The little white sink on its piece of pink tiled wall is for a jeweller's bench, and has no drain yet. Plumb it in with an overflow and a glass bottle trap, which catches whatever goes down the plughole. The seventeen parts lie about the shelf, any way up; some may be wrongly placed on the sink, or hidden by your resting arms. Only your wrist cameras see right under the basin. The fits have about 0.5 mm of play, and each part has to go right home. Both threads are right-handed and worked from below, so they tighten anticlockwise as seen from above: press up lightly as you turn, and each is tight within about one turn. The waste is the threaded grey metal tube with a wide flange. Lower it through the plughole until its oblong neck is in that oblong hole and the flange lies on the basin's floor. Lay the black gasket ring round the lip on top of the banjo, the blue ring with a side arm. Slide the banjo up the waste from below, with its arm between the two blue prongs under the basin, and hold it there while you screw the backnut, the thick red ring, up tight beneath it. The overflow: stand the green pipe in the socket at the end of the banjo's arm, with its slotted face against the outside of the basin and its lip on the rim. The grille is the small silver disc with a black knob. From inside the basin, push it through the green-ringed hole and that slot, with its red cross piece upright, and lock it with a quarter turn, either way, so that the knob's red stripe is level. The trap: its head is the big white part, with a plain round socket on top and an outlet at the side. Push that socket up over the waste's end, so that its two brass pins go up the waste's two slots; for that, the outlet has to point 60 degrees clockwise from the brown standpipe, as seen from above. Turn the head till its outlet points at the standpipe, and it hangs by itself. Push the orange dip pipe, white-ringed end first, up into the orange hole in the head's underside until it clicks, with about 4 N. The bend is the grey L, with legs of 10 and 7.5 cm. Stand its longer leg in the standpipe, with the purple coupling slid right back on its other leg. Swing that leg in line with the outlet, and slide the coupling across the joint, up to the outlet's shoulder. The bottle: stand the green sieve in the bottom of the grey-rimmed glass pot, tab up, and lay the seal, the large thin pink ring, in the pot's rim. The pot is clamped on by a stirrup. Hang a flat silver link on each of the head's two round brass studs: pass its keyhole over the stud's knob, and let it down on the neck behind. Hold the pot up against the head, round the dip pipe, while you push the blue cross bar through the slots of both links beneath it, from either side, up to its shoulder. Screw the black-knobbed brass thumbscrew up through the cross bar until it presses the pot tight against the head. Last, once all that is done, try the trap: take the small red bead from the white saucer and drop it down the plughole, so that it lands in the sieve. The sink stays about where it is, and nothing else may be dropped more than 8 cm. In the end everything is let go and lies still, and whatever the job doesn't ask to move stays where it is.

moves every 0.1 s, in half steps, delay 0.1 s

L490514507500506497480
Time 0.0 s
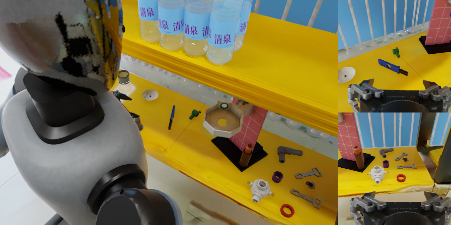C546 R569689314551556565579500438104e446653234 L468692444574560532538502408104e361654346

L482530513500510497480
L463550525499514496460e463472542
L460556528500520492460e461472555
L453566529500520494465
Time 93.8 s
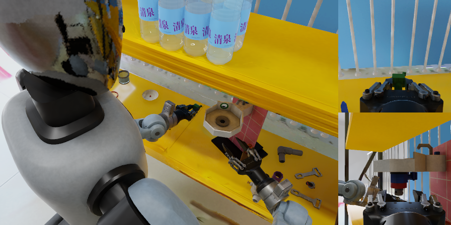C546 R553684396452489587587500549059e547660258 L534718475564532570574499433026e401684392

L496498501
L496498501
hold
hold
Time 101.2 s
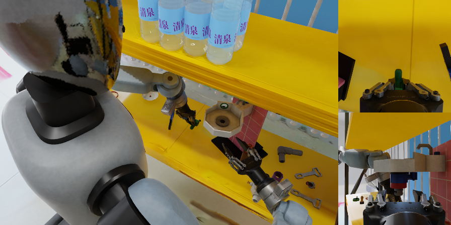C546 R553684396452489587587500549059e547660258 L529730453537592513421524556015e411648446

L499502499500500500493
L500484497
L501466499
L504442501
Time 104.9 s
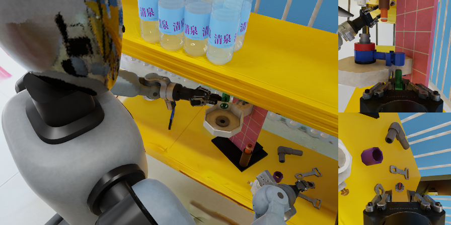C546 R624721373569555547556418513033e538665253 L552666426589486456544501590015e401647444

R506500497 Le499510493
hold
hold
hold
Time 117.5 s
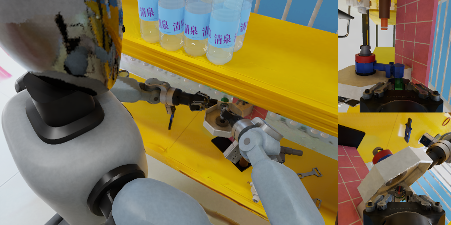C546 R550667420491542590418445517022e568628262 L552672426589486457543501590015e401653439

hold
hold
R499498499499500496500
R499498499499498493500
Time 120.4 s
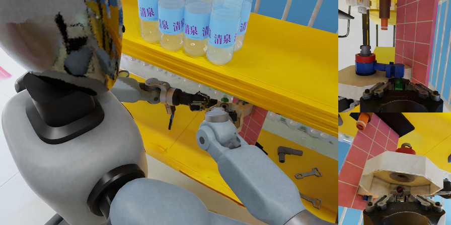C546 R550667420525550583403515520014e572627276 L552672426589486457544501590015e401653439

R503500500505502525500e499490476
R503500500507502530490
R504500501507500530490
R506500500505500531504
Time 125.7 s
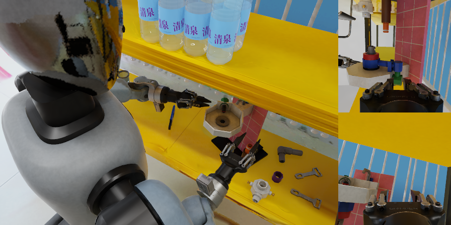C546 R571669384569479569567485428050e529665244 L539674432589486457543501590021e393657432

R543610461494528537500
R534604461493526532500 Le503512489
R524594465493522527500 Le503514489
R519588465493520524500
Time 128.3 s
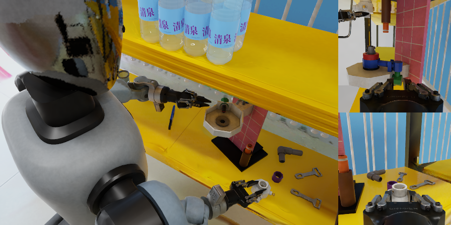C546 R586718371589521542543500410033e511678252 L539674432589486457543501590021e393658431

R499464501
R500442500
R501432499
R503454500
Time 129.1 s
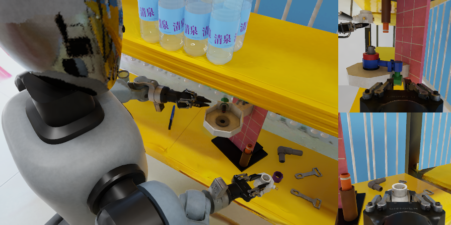C546 R586707371588521542543500410033e511677250 L539674432589486457543501590021e393658431

hold
hold
hold
hold
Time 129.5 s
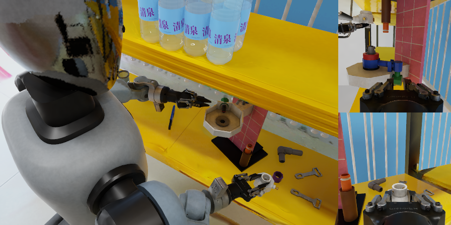C546 R586707371588521542543500410033e511676249 L539674432589486457543501590021e393658431

hold
R484494515500490500490
R467488532500478500490
R446482551500464500490
R432478565500456500490
R425472574500452500490e527476476
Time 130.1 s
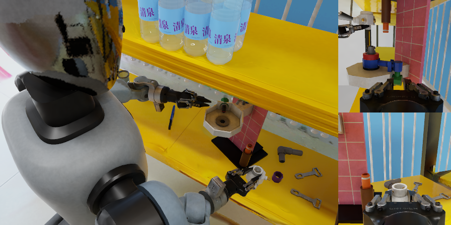C546 R575704381576521562563500423033e515673246 L539674432589486457543501590021e393658431

R423468579500448500490e528478483
R426468573500450500490
R433470569501454499490
R434472567501456499490
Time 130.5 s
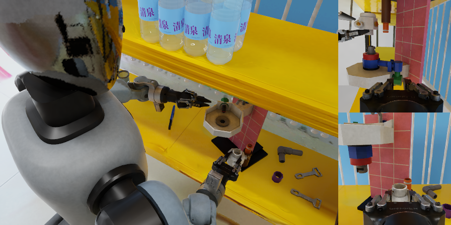C546 R559698398548521585587501451033e522669244 L539674432589486457543501590021e393658431

R440478562500458500490
R456482546500468500490e523498514
R467486535499478499490e511504514
R484494518500490500490
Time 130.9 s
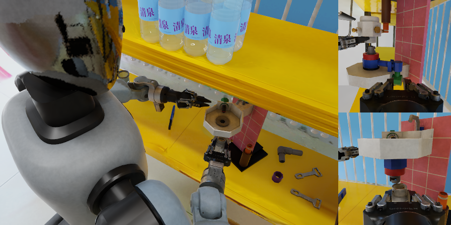C546 R547695408525522594597500474033e528667246 L539674432589486457543501590021e393658431

R499496507
hold
hold
hold
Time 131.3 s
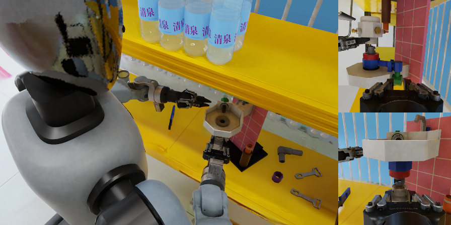C546 R547694409524521595597500475033e528667247 L539674432589486457543501590021e393658431

hold
R500498500
R500496500501498499490
R500494500
R501496499
R501496499
R501494499
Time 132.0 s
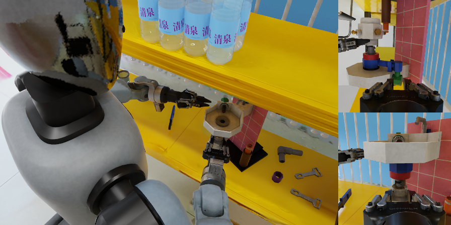C546 R547693409523520595597500476033e528667247 L539674432589486457543501590021e393658431

R503494497
R504494499
R504496499
R504496499
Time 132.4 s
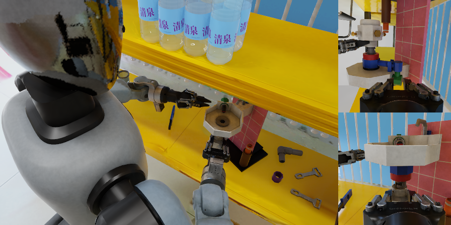C546 R547692409523520595597500476033e529667247 L539674432589486457543501590021e393658431

R504494499
R504494499
R503494500
R501496499
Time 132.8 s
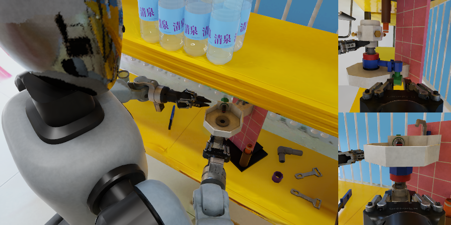C546 R547692409523521595597500476033e529667246 L539674432589486457543501590021e393658431

R501496499
R501496499
R501496499
hold
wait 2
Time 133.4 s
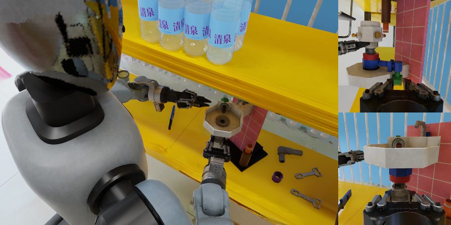C546 R547691409524520595597500476033e529667246 L539674432589486457543501590021e393658431

R500498500
R500494500
R500494500
R500492500
R500492500
R500492500
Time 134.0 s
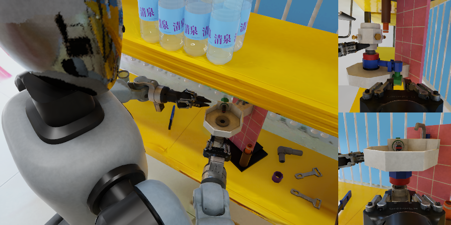C546 R547690409524520595597500476033e529666246 L539674432589486457543501590021e393658431

R500494500
R500494500
R500494500
R500494500
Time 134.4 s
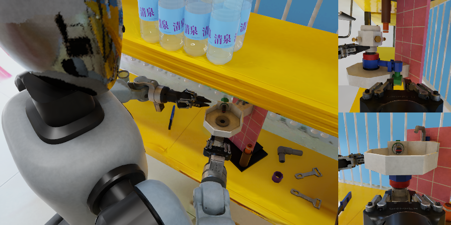C546 R547689409524520595597500476033e529666246 L539674432589486457543501590021e393658431

R500496500
R500496500
hold
hold
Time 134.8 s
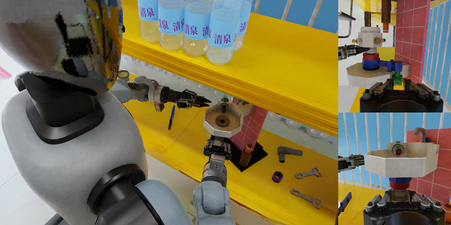C546 R547688409524520595597500476033e530666246 L539674432589486457543501590021e393658431

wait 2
R501502501500496500490
R503502500500494500490
R504502499499486499490
R504502499499480499490
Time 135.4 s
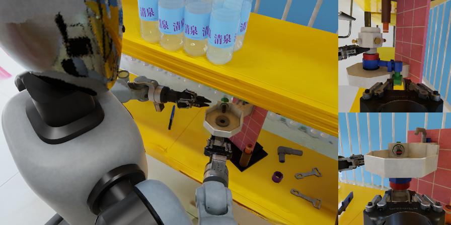C546 R547688408518520596598500481033e532664246 L539674432589486457543501590021e393658431

R506502500500474500490
R504502501500470500490
R506504500499468499490
R506502500500468500490
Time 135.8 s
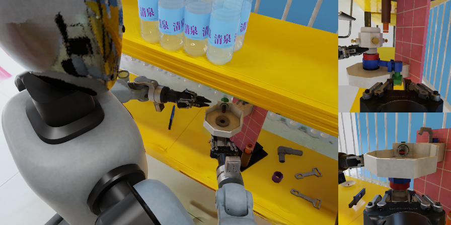C546 R547688409497521598600500503033e539659246 L539674432589486457543501590021e393658431

R507502501500468500490
R507504501501468499490
R507502501501470499490e522502531
R507502501500470500490e521506538
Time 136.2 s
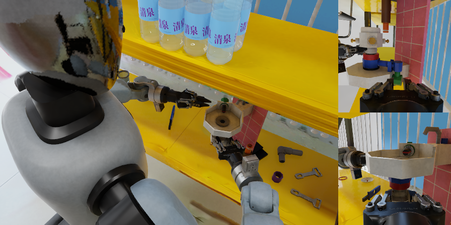C546 R546688408474520595596500526033e545656251 L539674432589486457543501590021e393658431

R506502503500468500490
R506502503500468500490
R506502503499470501490
R506502503499470501490
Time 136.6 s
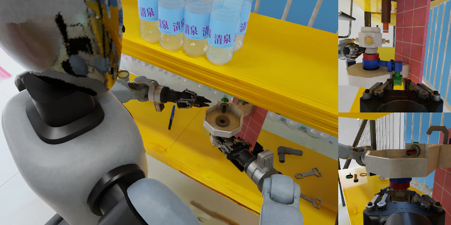C546 R546688408453520586587500548033e551657261 L539674432589486457543501590021e393658431

R506502503500468500490
R504502501500468500490
R504502501500474500490
R503502500500476500490
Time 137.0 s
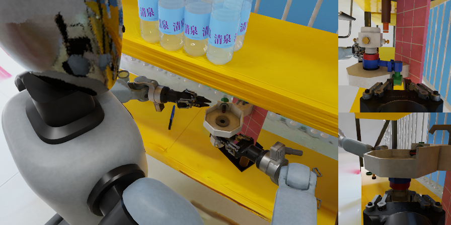C546 R546688408435520573574499567033e556656273 L539674432589486457543501590021e393658431

R501502501500484503490
R501502501500490503490
hold
hold
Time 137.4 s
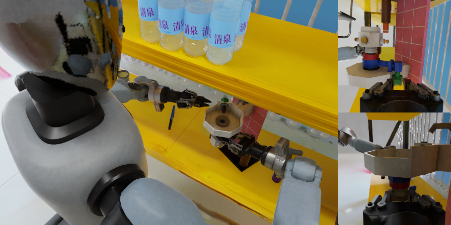C546 R546688408428520567568500573033e558656279 L539674432589486457543501590021e393658431

hold
hold
R500498500500500500514
R500498500500500500513
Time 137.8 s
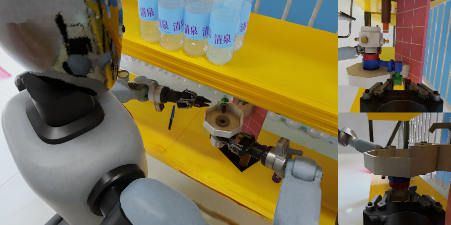C546 R546688408428520567568500573034e558656280 L539674432589486457543501590021e393658431

R500500500500500500510
hold
hold
hold
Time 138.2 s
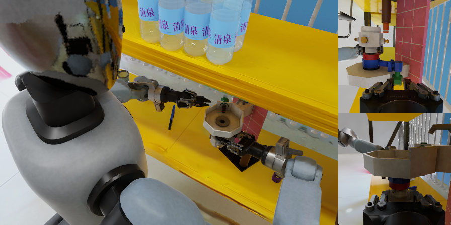C546 R546688408428520567568500573044e558655279 L539674432589486457543501590021e393658431

hold
R517496483
R534492466
R557492458497504497500
R564494459494506494500
R577506469487512487500
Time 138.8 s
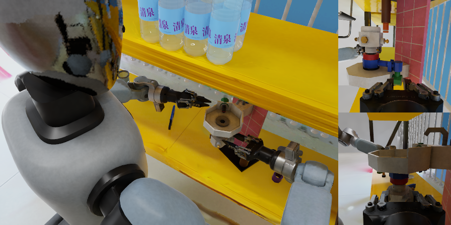C546 R555687401429522567569500572044e560652276 L539674432589486457543501590021e393658431

R588520478480518483500
R589526485476520481495e524454479
R585528486475520480495e524456485
R568524489480514483500
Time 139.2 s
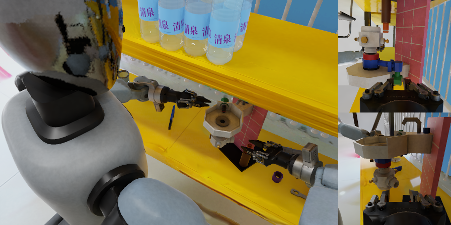C546 R573693397444542571579502562041e563646272 L539674432589486457543501590021e393658431

R550516493486512489500
R525510497492506494500
R509502497
hold
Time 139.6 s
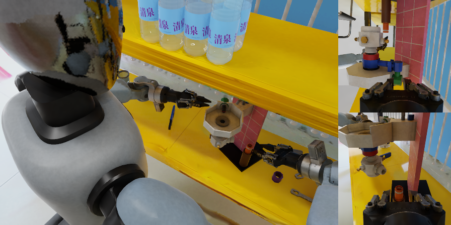C546 R579695396450549571582501558040e565642271 L539674432589486457543501590021e393658431

hold
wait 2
R487522515
R477544531
R473546530500502500495
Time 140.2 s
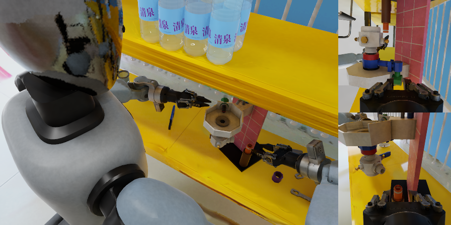C546 R577698400449550571581501558040e564644273 L539674432589486457543501590021e393658431

R483536520500502500495
R491522511500502500490
R493514513500500500493
R497508503500500500480
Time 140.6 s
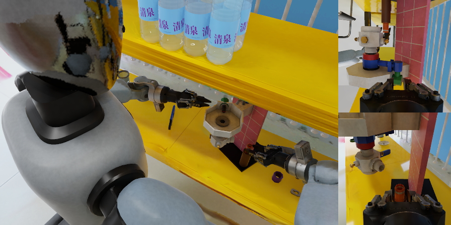C546 R575704403450550571582501557030e563646275 L539674432589486457543501590021e393658431

R499502501500500500484
R501500499500500500489
R501500499500502500493
R501500499500502500493
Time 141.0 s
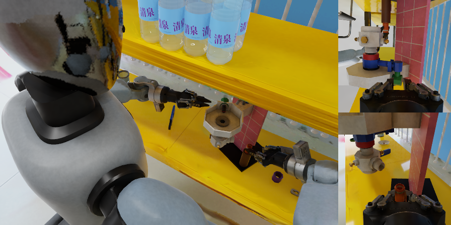C546 R574704403450550571582500557022e563647276 L539674432589486457543501590021e393658431

R501502499500500500493
R503484500
R501466501
R500442500
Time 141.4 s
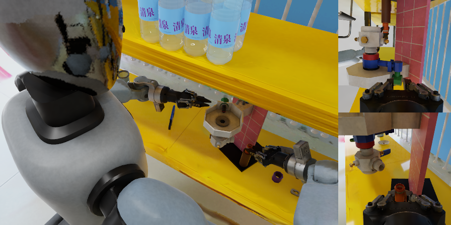C546 R574702403450550571582501557022e564646275 L539674432589486457543501590021e393658431

R500432500
R500454500
R499484501
hold
